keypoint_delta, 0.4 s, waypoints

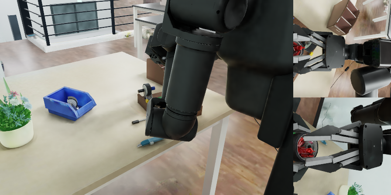R 108 386 911, -49 36 -79, -85 0 53, 56. L 109 346 921, 35 64 68, 89 0 -46, 29. Camera 551, 0 47 88, 100 0 0

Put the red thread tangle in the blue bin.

R500500500465500521535499478 L500501501475499512526500486
